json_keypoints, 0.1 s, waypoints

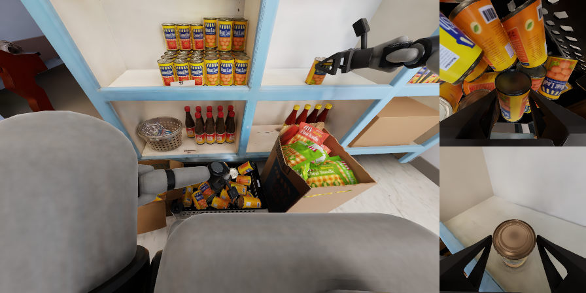R 668 -351 74, 75 56 -35, 60 -80 0, 80. L 420 68 -421, 9 23 -97, -65 75 12, 54. Base. Camera 63 61 234, 70 -1 -72, -1 -100 1
{"right": {"points": [578.2, -418.1, 116.4, 637.9, -310.5, 74.2, 698.0, -390.6, 73.9]}, "left": {"points": [409.8, 39.6, -304.3, 395.9, 95.3, -416.0, 444.1, 39.9, -425.1]}, "base": [0.0, 0.0, 0.000]}

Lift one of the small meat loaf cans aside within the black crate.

{"right": {"points": [577.1, -416.8, 117.6, 637.3, -308.6, 75.4, 698.5, -392.8, 75.1]}, "left": {"points": [410.8, 37.0, -306.3, 409.4, 77.9, -420.3, 430.5, 53.3, -424.7]}}
